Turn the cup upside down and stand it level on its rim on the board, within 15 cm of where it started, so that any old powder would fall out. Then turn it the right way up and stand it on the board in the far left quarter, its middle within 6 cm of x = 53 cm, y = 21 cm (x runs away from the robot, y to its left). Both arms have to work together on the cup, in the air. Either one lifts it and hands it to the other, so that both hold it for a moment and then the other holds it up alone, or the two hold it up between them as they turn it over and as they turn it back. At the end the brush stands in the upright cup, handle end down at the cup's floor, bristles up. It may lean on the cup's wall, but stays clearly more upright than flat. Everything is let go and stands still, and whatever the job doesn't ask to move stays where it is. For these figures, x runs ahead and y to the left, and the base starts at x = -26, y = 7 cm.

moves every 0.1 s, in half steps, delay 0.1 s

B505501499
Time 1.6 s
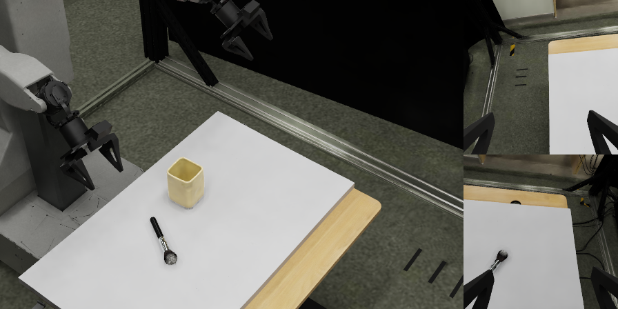C545 R430819547555564446439487422089e317783646 L520813663569561460440517422090e395783748 E500562

R504496502 L502496499 B510502500
R504496502 B514504500
R503496500 B518505500
B519505500
B519505500
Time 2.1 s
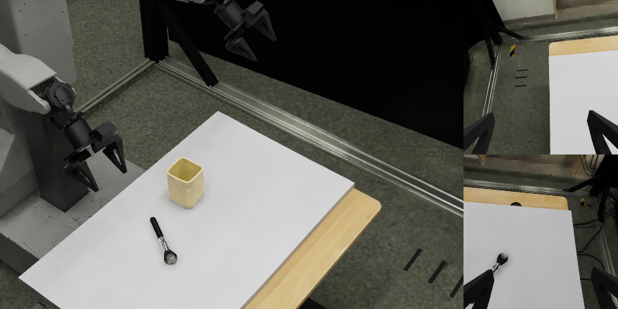C545 R433819545555564446439487422089e320783644 L523813662569561460440517422090e398783746 E500562

B519505500
B519505500
B519506500
B519506500
B519506500
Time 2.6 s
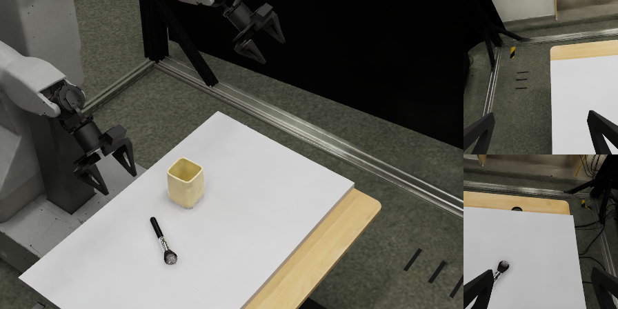C545 R439819543555564446439487422089e326783642 L529813659569561460440517422090e404783743 E500562

B519506500
B519505500
B519505500
B519505500
B518505500
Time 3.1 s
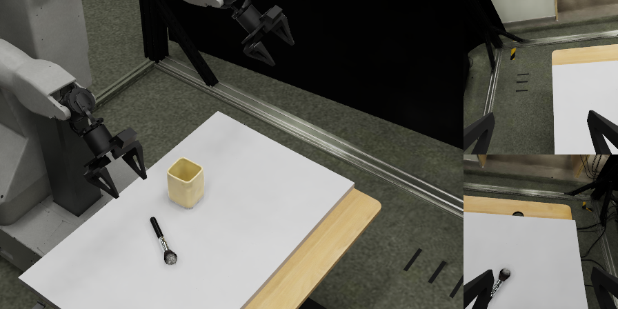C545 R445819540555564446439487422089e332783639 L535813656569561460440517422090e410783741 E500562

B518506500
B518506500
B519506500
B519505500
B519505500
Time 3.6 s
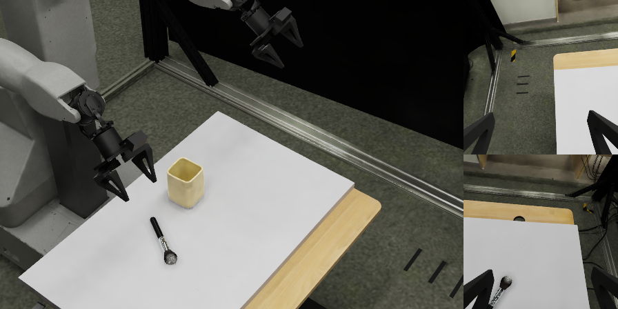C545 R451819538555564446439487422089e338783637 L541813654569561460440517422090e416783739 E500562

B519505500
B519506500
B519506500
B519506500
B519505500
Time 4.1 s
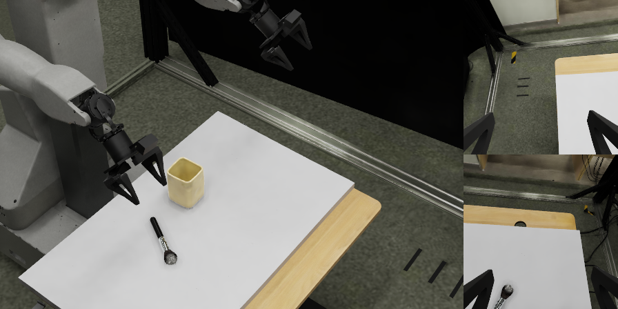C545 R457819535555564446439487422089e343783634 L547813652569561460440517422090e422783736 E500562

B519505500
B519505500
B519506500
B519506500
B519506500
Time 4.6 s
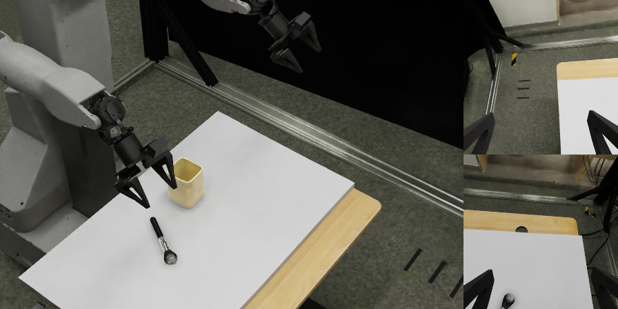C545 R463819533555564446439487422089e349783632 L553813649569561460440517422090e428783734 E500562

B519505500
B519505500
B519505500
B519505500
B519506500
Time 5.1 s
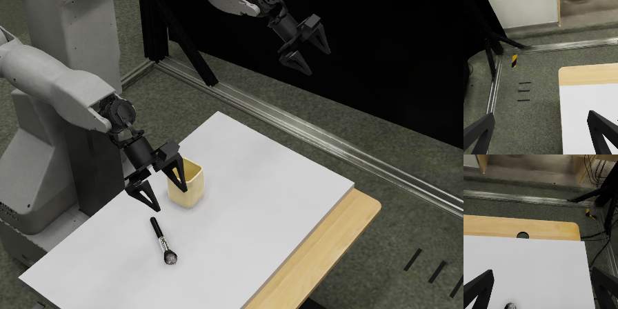C545 R468819530555564446439487422089e355783629 L559813646569561460440517422090e433783731 E500562

B519506500
B518506500
B518506500
B519505500
B519505500
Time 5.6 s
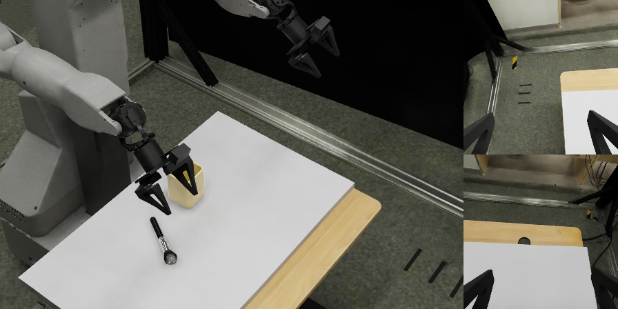C545 R474819528555564446439487422089e361783627 L564813644569561460440517422090e439783729 E500562

B514504500
B509503500
B505502500
hold
hold
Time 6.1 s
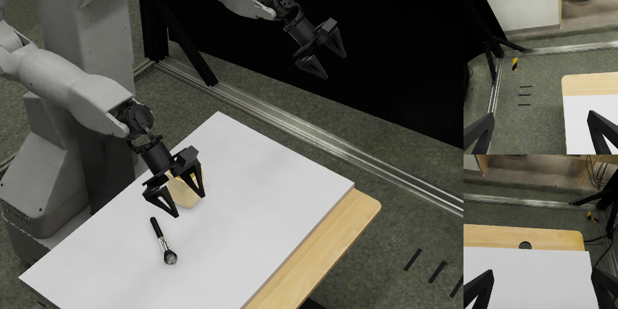C545 R477819526555564446439487422089e364783625 L568813643569561460440517422090e441783727 E500562

L475510494500500503496
L449520488502500506500
L429530485503500508492
L420538483503500510494
L425534486502500509500
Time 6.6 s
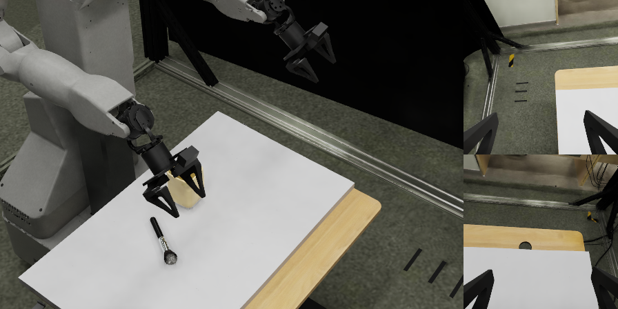C545 R478819526555564446439487422089e364783625 L557817640566564460438515423079e436783727 E500562

L455518493
L456518495502500503494
L444522492504500505494
L432526489503500508500
L448524491502500509500
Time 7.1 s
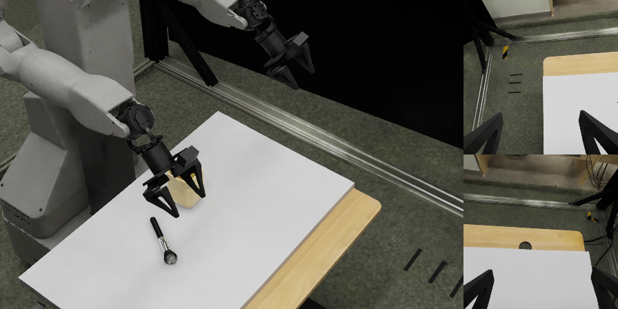C545 R478819526555564446439487422089e364783625 L544822637563567461438513423073e426782727 E500562

L451524491502498506495
L447522492502498506495
L433526487502500506500
L450520490502500506500
L448522491502500506494e478496511
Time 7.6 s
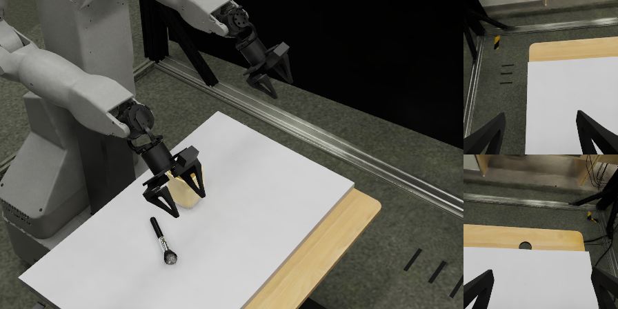C545 R478819526555564446439487422089e364783625 L529827633559571461437510423068e417781726 E500562

L445524493502500506494e478494514
L433528490503500508500
L456520498502500506500
L450522493502500506495e479494508
L442524489502500506495
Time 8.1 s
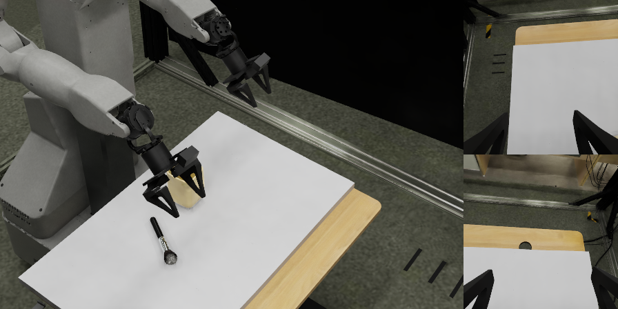C545 R478819526555564446439487422089e364783625 L517832631556574463437509423060e411780727 E500562

L434528489503500508500
L455522496502500506500
Re500500500 L479510498500500503494e507500520
L469514496502500503494e506500521
Re500500500 L482512503e514500522
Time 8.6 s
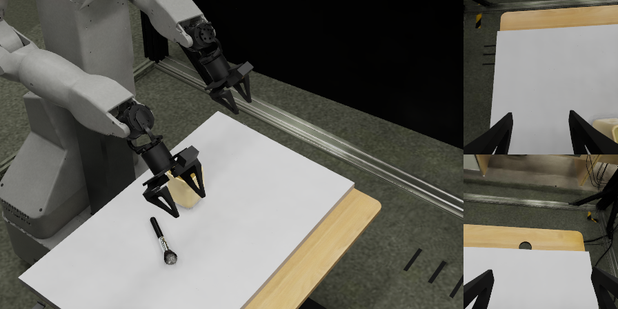C545 R478819526555564446439487422089e364783625 L506836629552577463436507424051e407779729 E500562

Re500500500 L494506505e517502520
L470512493500500503500
Re500500500 L479512498e506500515
Re500500500 L490508500e519502518
Re500500500 L494504499e527502522
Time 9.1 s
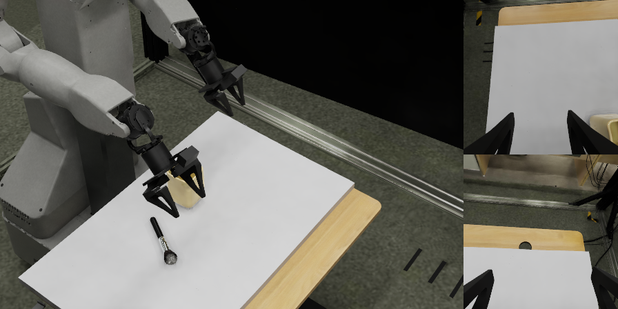C545 R478819526555564446439487422089e364783625 L501837627551578463436505423051e410779733 E500562

L478514501504500502500
L484510499
Re500500500 L485506494500500503495e509500508
Re500500500 L494502495498500501495e523502518
Re500500500 L502502503e530502523
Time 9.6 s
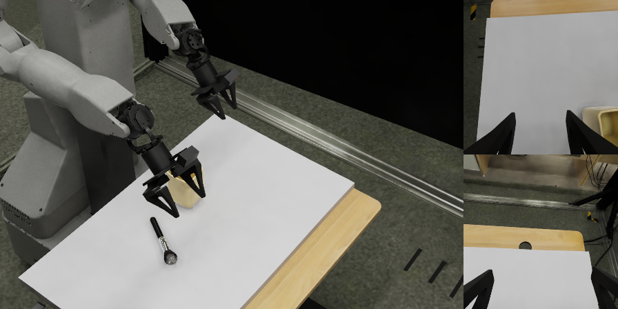C545 R478819526555564446439487422089e364783625 L496839626549579463436504424046e412779736 E500562

L487510502503500500500
Re500500500 L483510498e510500510
Re500500500 L481508494e521500514
Re500500500 L489502496e530502520
L480512500503500500500
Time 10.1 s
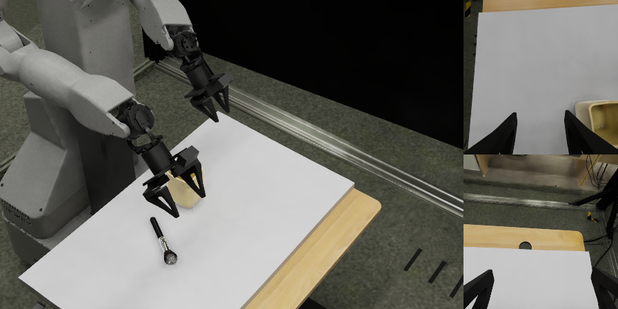C545 R478819526555564446439487422089e364783625 L493840626548580464435504424046e416779739 E500562

Re500500500 L484510499e514500512
Re500500500 L483508498e524500515
Re500500500 L490504497e534500519
L483510500501500502500
L483510500
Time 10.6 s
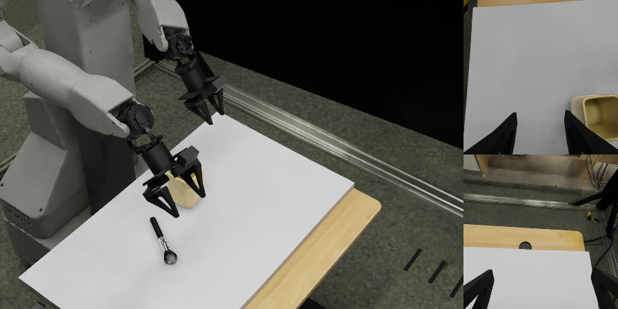C545 R478819526555564446439487422089e364783625 L491842625548580465435505424046e420779741 E500562

Re500500500 L483510500501500502495e510500507
Re500500500 L488504497500498503495e527500512
Re500500500 L496504501e536500515
Re500500500 L509502506e542500516
L484510502503500500500
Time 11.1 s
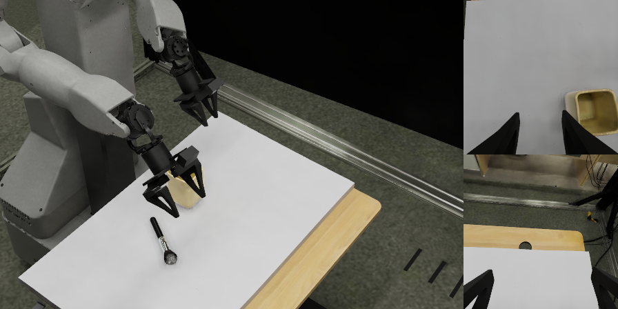C545 R478819526555564446439487422089e364783625 L488842625547581465436504423041e423780743 E500562

Re500500500 L470514497e512500506
Re500500500 L471510494e522500509
Re500500500 L486504498e535500514
L473512498502500503500
Re500500500 L482510499e521500504
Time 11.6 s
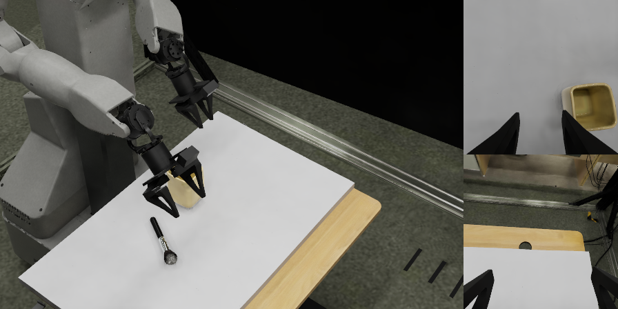C545 R478819526555564446439487422089e364783625 L484844624546582465435504424041e427780744 E500562

Re500500500 L482510499e529500508
Re500500500 L486504498e541498512
Re500500500 L504502505e547498513
L482512503503498500500
L473514500
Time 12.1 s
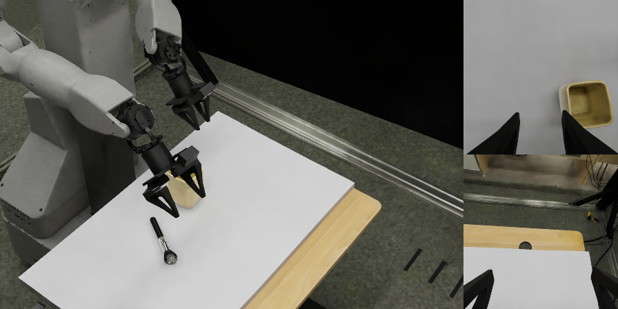C545 R478819526555564446439487422089e364783625 L482845623546582466435504424041e432780745 E500562

Re500500500 L472510496e504500499
Re500500500 L479506498e522498506
Re500500500 L490504503e537498510
L479524496501500504500
Re500500500 L484522495e514502492
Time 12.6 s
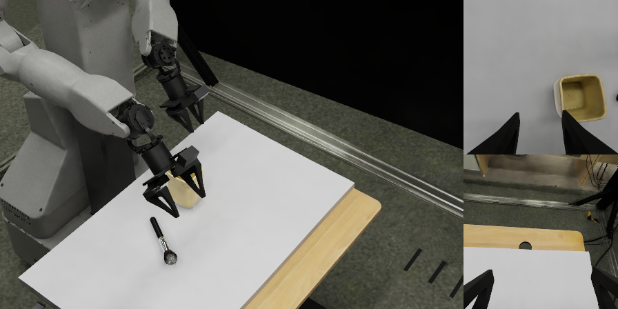C545 R478819526555564446439487422089e364783625 L477848622544583465435503424041e434780745 E500562

L487516500e508500497
L486502498
L486500498
L489500498
L489502498
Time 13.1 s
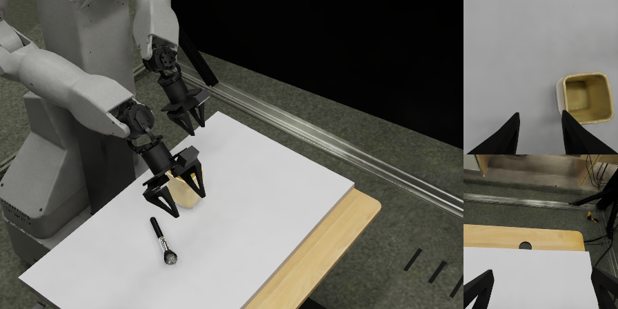C545 R478819526555564446439487422089e364783625 L476850622543584466435502424041e435780745 E500562

L496500501
hold
hold
hold
hold
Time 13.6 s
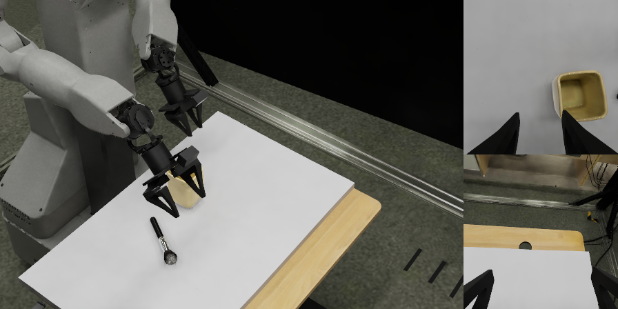C545 R478819526555564446439487422089e364783625 L475850621542584466435502424041e436780743 E500562

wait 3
L497520490503504500500
L494540479503508500500
L494558472503512500500e487508460
L495560466504512499500e484510452
L488562467504508502500
L486562471502506503500
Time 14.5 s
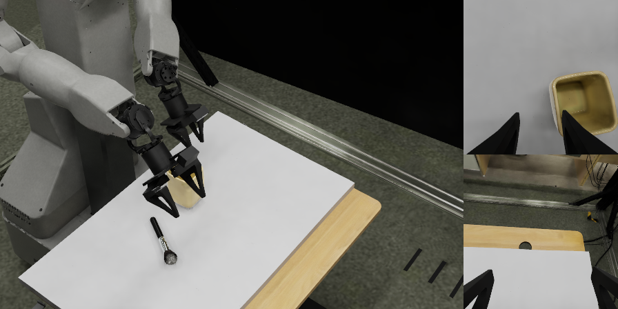C545 R478819526555564446439487422089e364783625 L473863616539585465429503430041e436781737 E500562

L504536482
Re500500500 L508510491e509502486
L506514491
L507530492502496499500
L508536497
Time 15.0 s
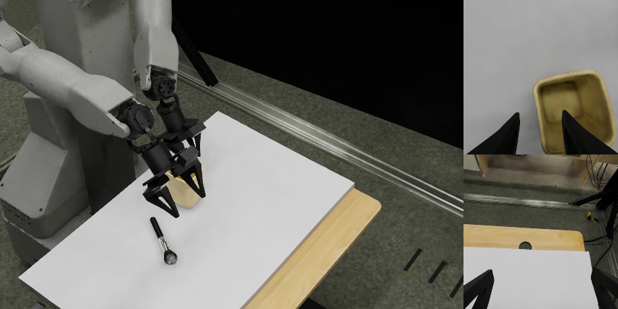C545 R478819526555564446439487422089e364783625 L474870613539585465429504430041e437782731 E500562

L502522496
L501514492498498501500e487502482
Re500500500 L501508492e499500488
L496512495
L495516496501498502500
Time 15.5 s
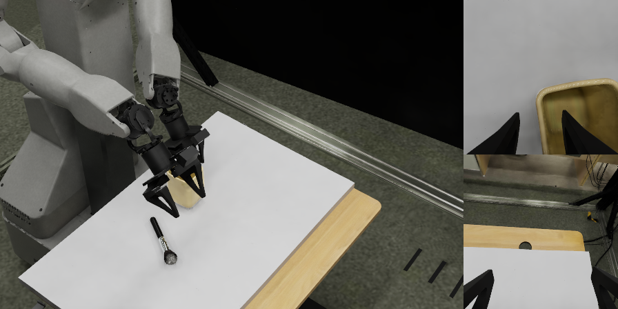C545 R478819526555564446439487422089e364783625 L474873611540585465430503429041e437783727 E500562

L503520500
L505516496
L501514494
L499512496500498500500
L498510501e488500491
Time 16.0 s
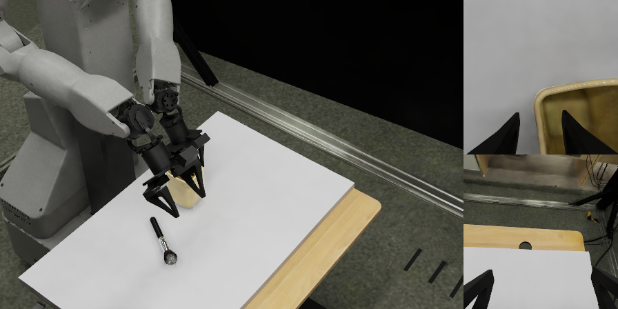C545 R478819526555564446439487422089e364783625 L476877611541585466432504427041e437783726 E500562

L497508502
L494504502
L491504502
L492504503
L494504502
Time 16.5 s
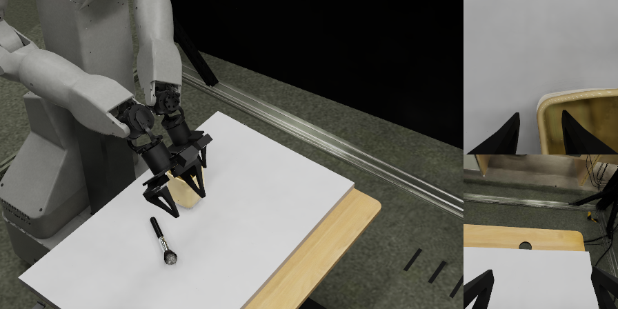C545 R478819526555564446439487422089e364783625 L477877611542585467432504426041e437783724 E500562

L496502501
hold
hold
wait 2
L500500500500500500460
L500500500500500500460
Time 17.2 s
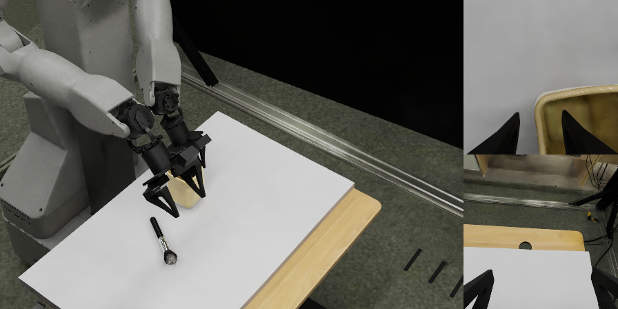C545 R478819526555564446439487422089e364783625 L477877611541585467432504427025e436783724 E500562

L501500502500500500476
L501500502500500500493
L501500502500500500493
L500500500500500500493
Re500500500 Le511500502
R502506509509500496500 L501476502
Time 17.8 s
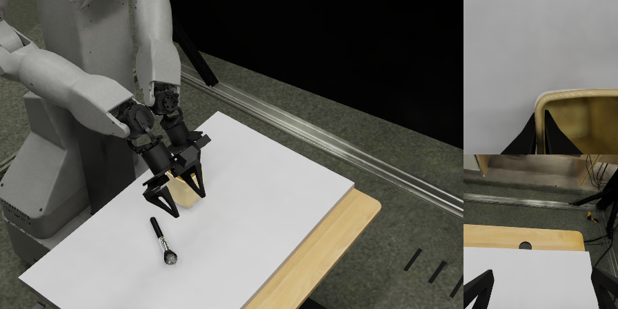C545 R478819526555564446439487422089e365783626 L476877611542585466432504426008e436783726 E500562

R500512517518500491500 L499454498
R500518527528500487500 L511430494494498505493
R500522533532500486500 L517418490488496507493
R499518526521500492500 L513440490489498506493
R500518527523500490500 L518466491484496509493e495498516
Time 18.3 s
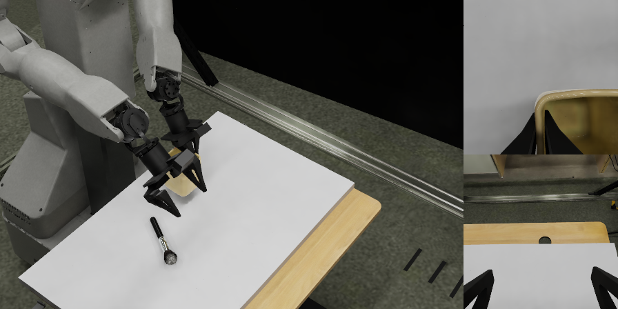C545 R478822532562567459439508421089e366783629 L477865612537586465432499427008e437782731 E500562

R500522533532500486500 L520482493479494518493e498498517
R496528535536502485500 L525480494474492522493
R496528538536500485500 L521482492475494524493
R500526540535500484500e491500504 L525484494475494524493
R499526538535500484500e486500498 L532482493476492521493
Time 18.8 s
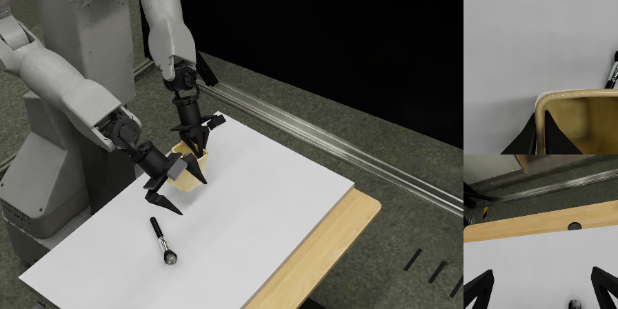C545 R480826540572566480443541429089e368783632 L480863611521584450439471426008e438782735 E500562

R492530533535500486500 L530480490474492519493
R492528533535500486500 L527480490476492521493
R494526532535500486500 L524482489475494524493
R503524540535500484500e487500492 L524484489475494524493
R503526540535500484500e479500486 L527486492474494522493
